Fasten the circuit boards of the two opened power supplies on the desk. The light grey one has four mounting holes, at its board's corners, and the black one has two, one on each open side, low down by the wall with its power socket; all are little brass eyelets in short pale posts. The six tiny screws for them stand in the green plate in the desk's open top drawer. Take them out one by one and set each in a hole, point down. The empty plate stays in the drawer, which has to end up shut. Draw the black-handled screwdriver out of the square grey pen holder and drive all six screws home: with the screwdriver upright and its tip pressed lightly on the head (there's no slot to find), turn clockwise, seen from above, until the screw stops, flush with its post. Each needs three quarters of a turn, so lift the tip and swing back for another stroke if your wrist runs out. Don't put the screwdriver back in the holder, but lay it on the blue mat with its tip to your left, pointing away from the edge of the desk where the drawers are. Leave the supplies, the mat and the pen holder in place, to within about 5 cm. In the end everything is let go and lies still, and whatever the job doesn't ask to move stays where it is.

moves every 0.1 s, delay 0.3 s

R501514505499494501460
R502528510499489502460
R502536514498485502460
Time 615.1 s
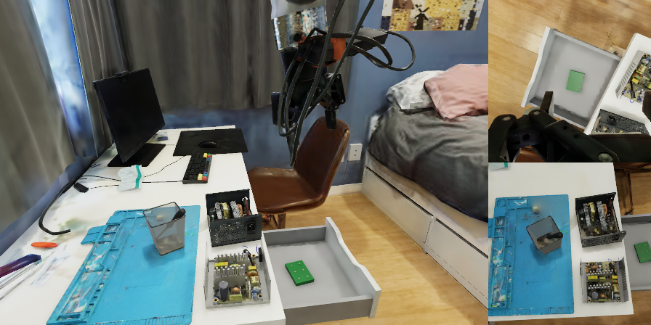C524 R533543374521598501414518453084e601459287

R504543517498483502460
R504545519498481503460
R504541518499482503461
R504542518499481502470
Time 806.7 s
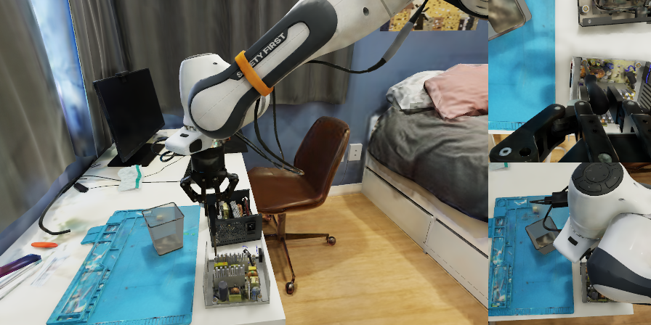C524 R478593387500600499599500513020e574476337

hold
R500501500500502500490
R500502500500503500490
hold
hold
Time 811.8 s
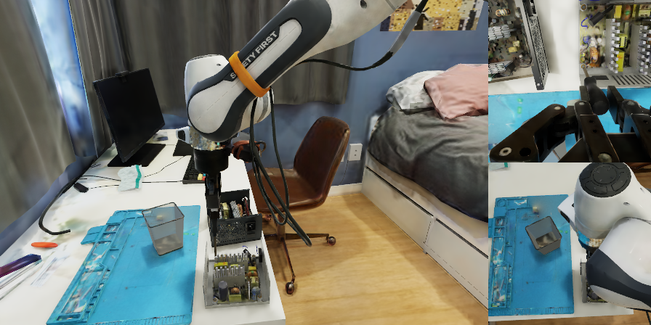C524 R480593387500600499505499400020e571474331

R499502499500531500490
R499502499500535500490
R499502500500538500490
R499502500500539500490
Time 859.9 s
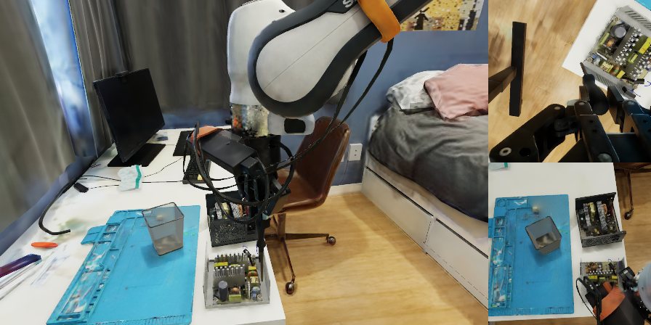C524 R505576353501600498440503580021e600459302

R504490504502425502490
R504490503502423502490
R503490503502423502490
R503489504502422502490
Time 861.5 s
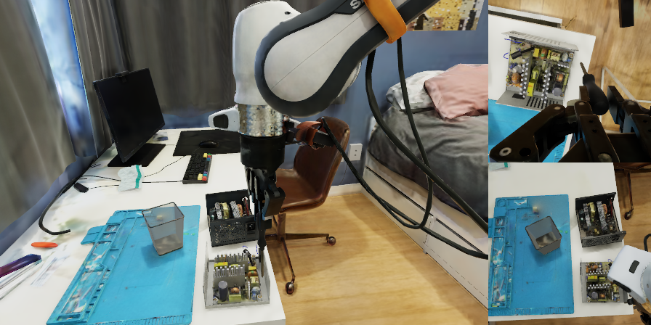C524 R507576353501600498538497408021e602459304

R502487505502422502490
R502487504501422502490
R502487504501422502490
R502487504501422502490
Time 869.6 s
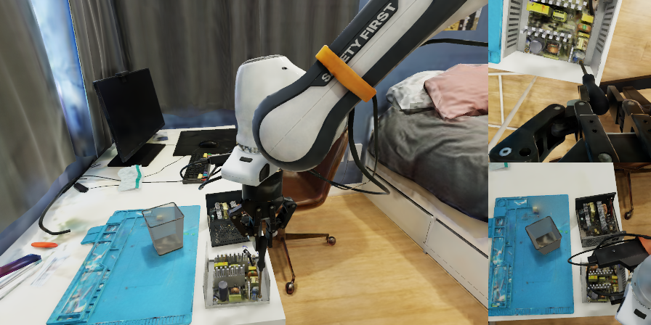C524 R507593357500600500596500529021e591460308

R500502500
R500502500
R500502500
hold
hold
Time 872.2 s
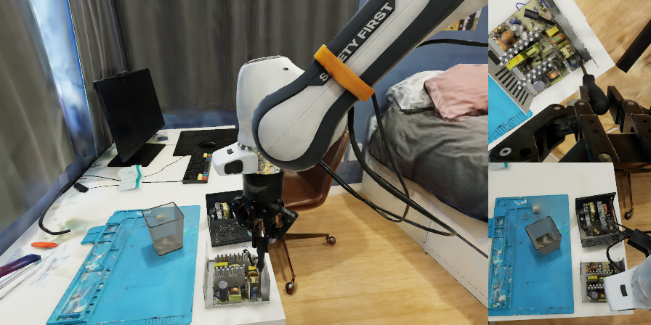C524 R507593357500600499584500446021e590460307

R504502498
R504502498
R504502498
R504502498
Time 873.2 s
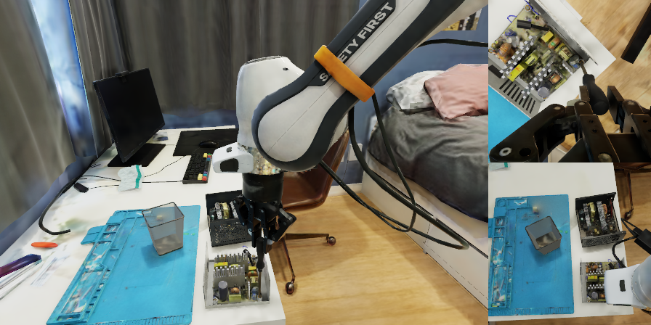C524 R506593357500600499576500435021e590460307

R504502498499530499490
R503503498499535499490
R503503497500537499490
R503503497500538499490
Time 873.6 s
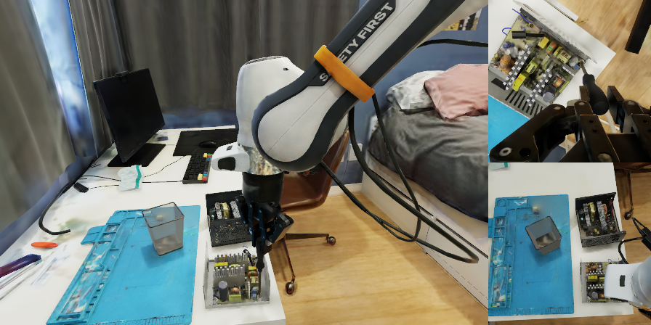C524 R506593357499600499562499422021e590460307

R503503498499539499490
R503502498499539499490
R503503498499539499490
R503503498499539499490
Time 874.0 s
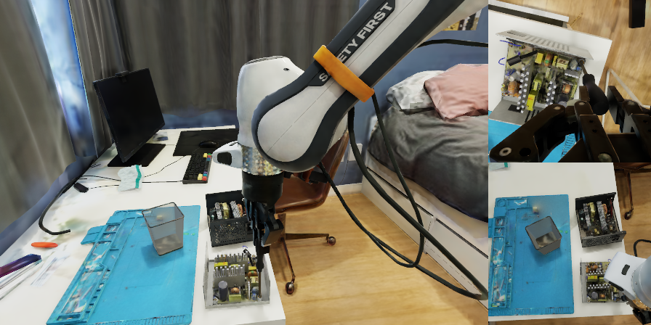C524 R506593356499600499528499404021e590460307

R503503498499540499490
R503503498499540499490
R503503498500540499490
R503503498500539499490
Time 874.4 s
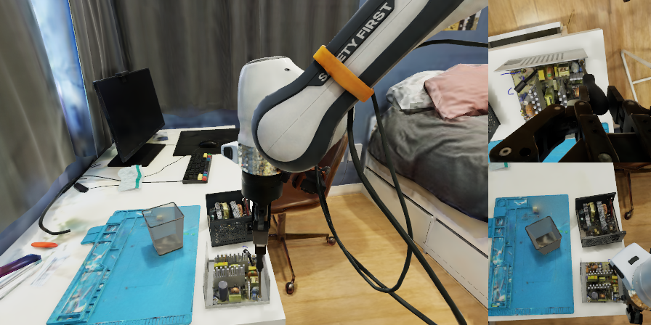C524 R506593356498600498487498401021e590460307

R503503498499539499490
R504503498499539498490
R504503497499533498490
R504503497499527498490
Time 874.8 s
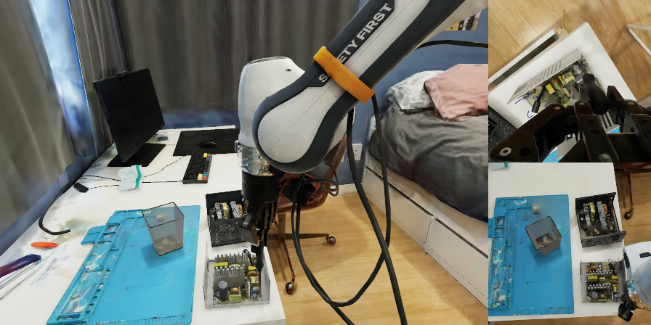C524 R505593357498600499452498412021e590460307

R504503497499517498490
R504503497500509498490
R504503497500504499490
R504503496
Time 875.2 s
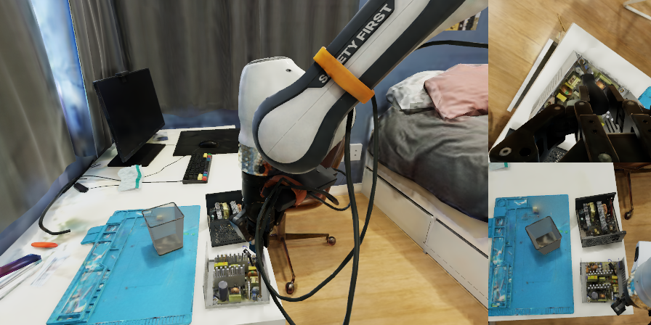C524 R505593357497600499422497437021e590460307

R505503496
R505503496
R505503496
R505503496
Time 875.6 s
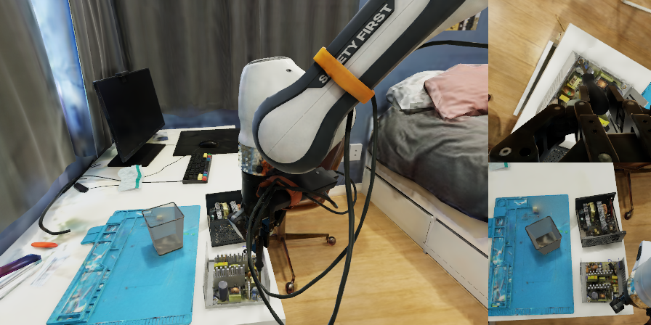C524 R505593357497600499419497442021e590460307

R505503496500504498490
R505502496499509498490
R504502497499517498490
R504502497499523498490
R504503497499530498490
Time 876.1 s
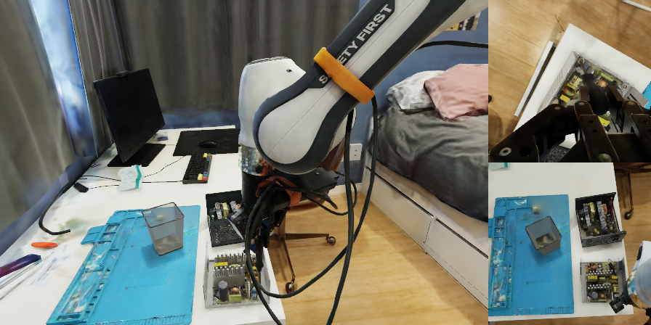C524 R505593357497600499417497444021e590460307

R504503497499535498490
R504503497499537498490
R504503497499538498490
R504503496499539498490
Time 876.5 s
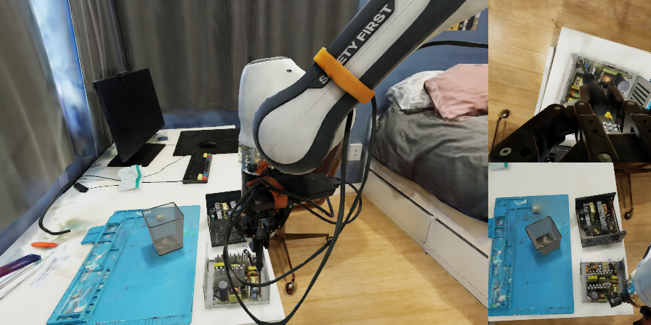C524 R505593357497600499406497467021e590460306

R504503496499539498490
R504503497499539498490
R504503497499539498490
R505503498499539498490
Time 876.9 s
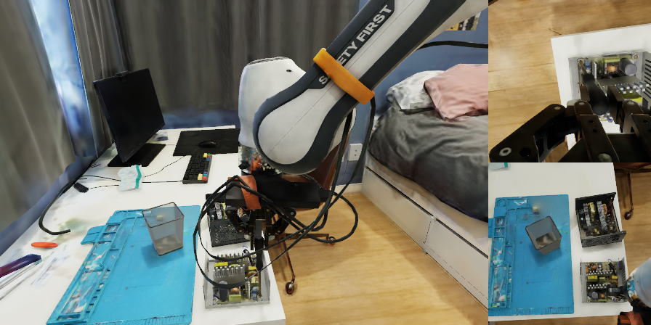C524 R505593357497600499400497502021e590460306

R505503498500539498490
R505503498500539498490
R506503498499539498490
R506503498499539497490
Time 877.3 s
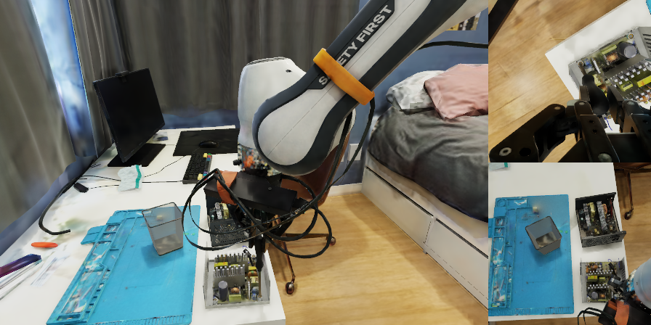C524 R505593357496600499412497547021e590460306

R507503499499539497490
R507503498499539497490
R507503498499539497490
R507503497499533497490
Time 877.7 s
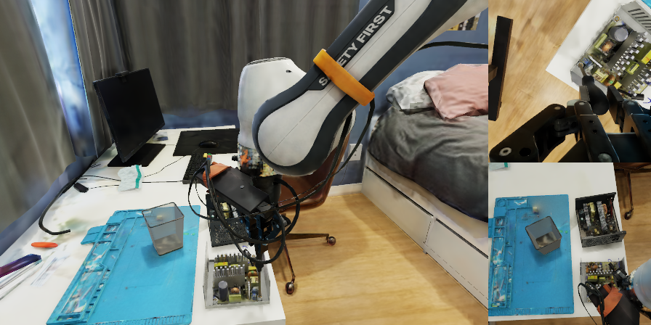C524 R504593358496600500439498579021e590460306

R507503497499527497490
R507502497500516497490
R506502497500508497490
R506502497500503497490
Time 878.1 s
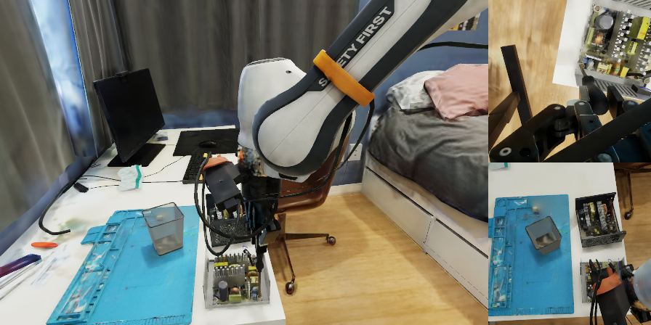C524 R505594358496600500473499596021e589460306

R506502497500501497490
R506502497500500497490
R506502497500499497490
R506502497500499497490
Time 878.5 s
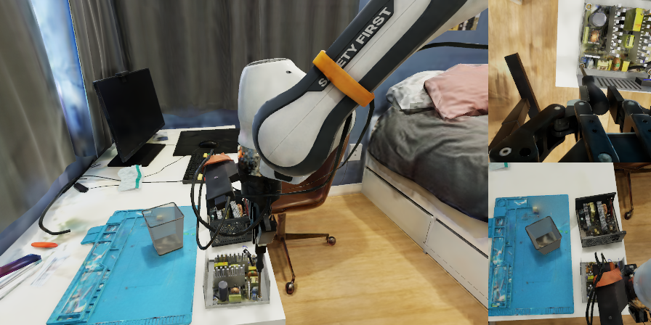C524 R505594358496600500484499599021e589460306

R506502497
R506502498
R507502498
R507502498
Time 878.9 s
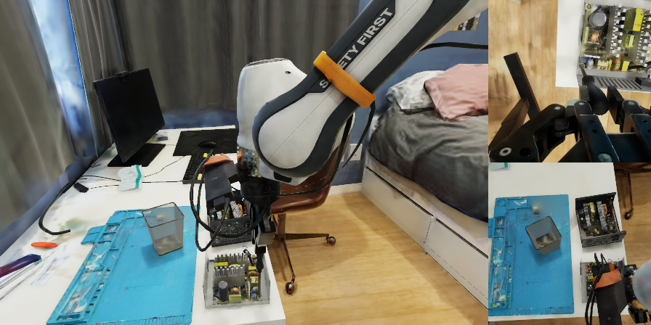C524 R505594358497600501484498599021e589460306

R507500498
R507498498
R507493498
R507488498
R507473498
R506458498
R503438499500492499490
R500422500500484500490
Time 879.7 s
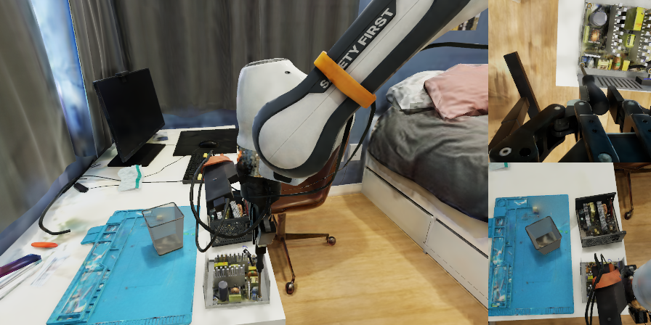C524 R505594357497600501484499599021e590460305

R496427493501477501490
R493439485501473501490
R492464478500476501490
R492482476500480500490
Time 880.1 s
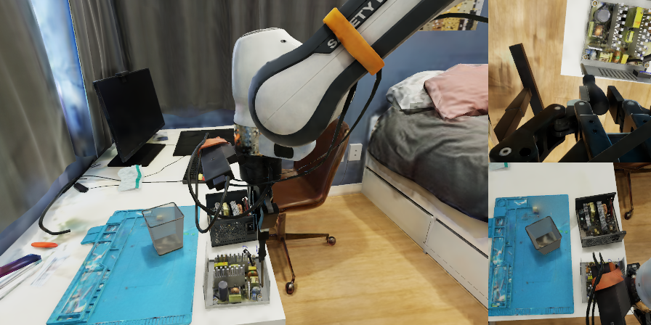C524 R506581356500600500477500597021e595459302

R492493478499485500490
R494496482499488500490
R495496486499490501490
R495496489499491501490
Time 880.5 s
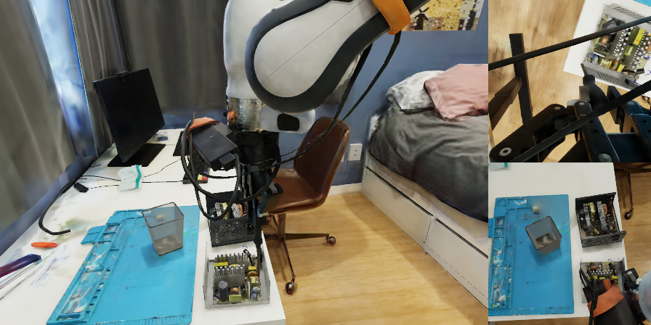C524 R503573350500600501458499591021e600459297

R495495491499492502490
R494495491499492502490
R493495492499492502490
R492495492499493503490
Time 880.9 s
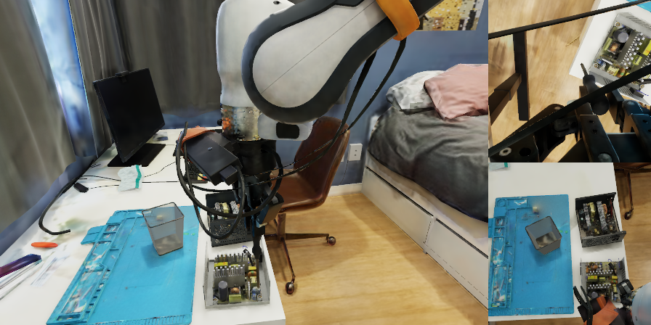C524 R502574346502600501452500587021e600459297

R493494494499473503490
R493493497499454503490
R494492499499440503490
R494491501498434503490
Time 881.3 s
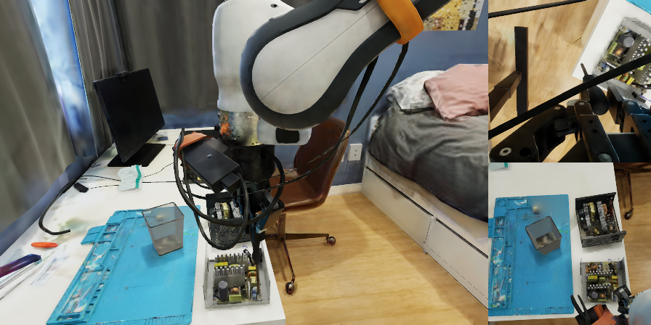C524 R502575343503600501448501586021e599459297

R495491502499431503490
R495491502499429503490
R495491502499429503490
R496492502499428503490
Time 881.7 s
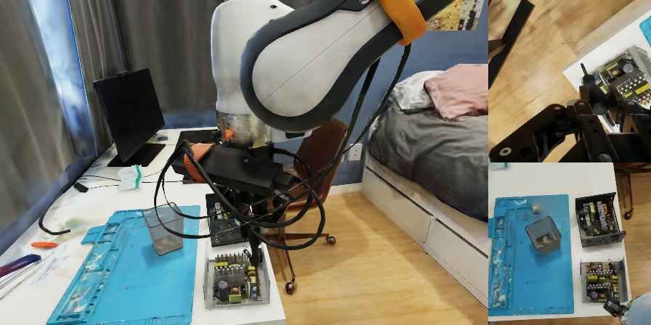C524 R502575342503600500410502543020e599459297

R496492503500449503490
R496492504500469503490
R495491503500484503490
R495491503501491503490
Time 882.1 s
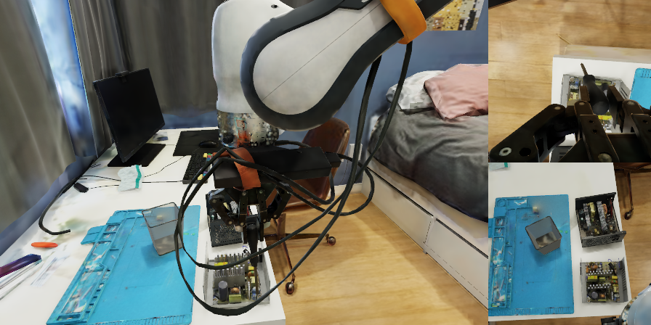C524 R502575342503600500403502476020e600459298

R495491503501494503490
R495491504501495503490
R497492503500496503490
R498492503
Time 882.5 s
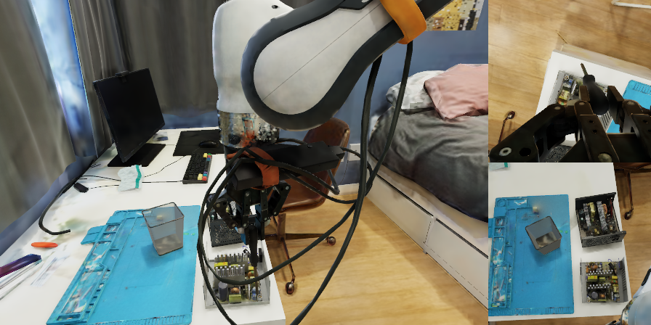C524 R501575342502600500408502461020e600459298

R499494501
R499496500
R500498499
hold
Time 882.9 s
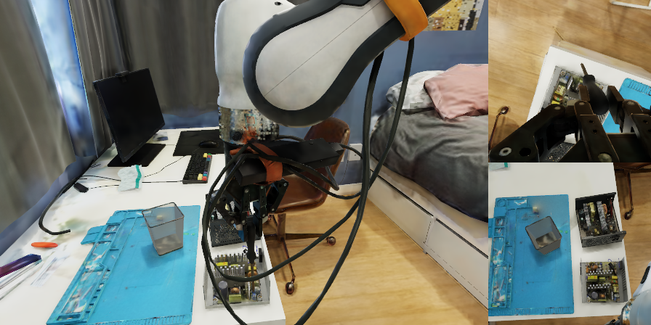C524 R501574343500600500410500457020e601459298

hold
hold
hold
hold
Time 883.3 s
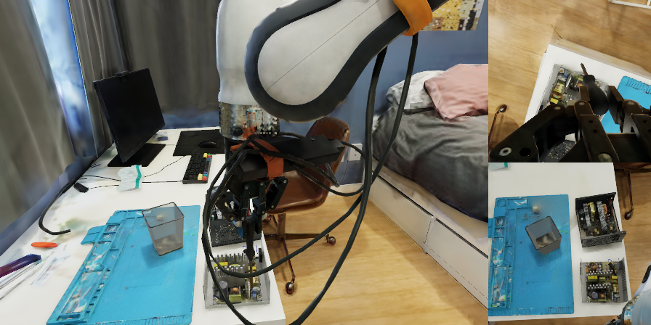C524 R500573343499600500410499457020e602459298

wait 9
R503501510500493499490
R506501521500486499490
R509502531501481499490
R510502537501479499490
R507506535501481499490
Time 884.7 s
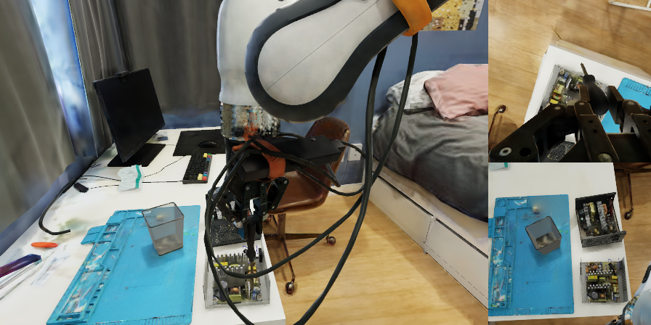C524 R501573343499600500411499454020e602459298

R504510532502483500490
R500520523502491500490
R496528516503497500490
R495524511
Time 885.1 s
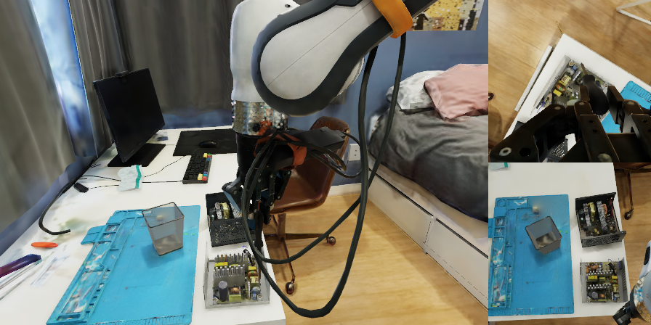C524 R505574351500600498421499438020e601459300

R495526508503501500490
R496524507503502501490
R496522507503503501490
R497520506503503501490
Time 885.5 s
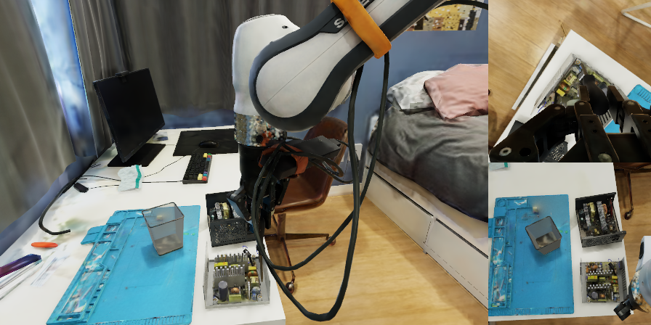C524 R505580354501600498424499435020e597459302

R496517505503504501490
R495512504503503501490
R495510504503505501490
R495510504503506501490
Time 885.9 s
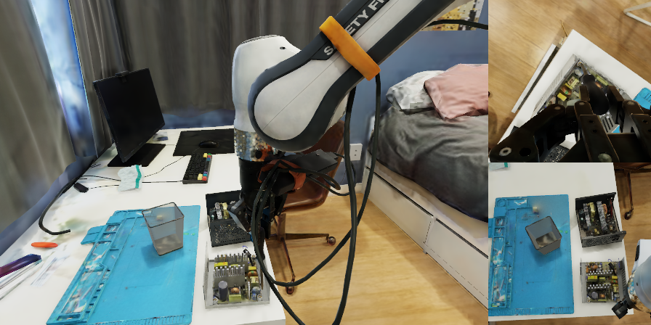C524 R506587355501600498423499436020e593460304

R496510504503507501490
R496509504503506501490
R496509504502506502490
R495508504503507502490
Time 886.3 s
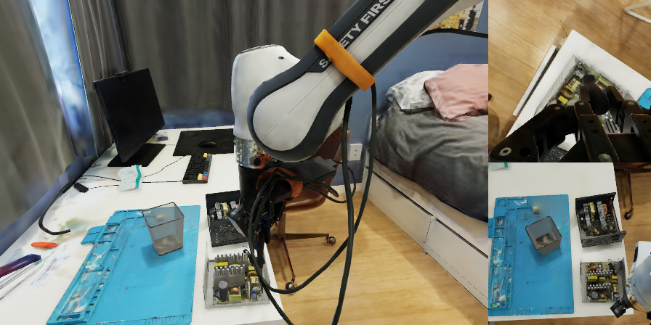C524 R505590355501600498421500438020e591460305

R495507503502506502490
R495505502502504501490
R495503502502503501490
R495502503502503502490
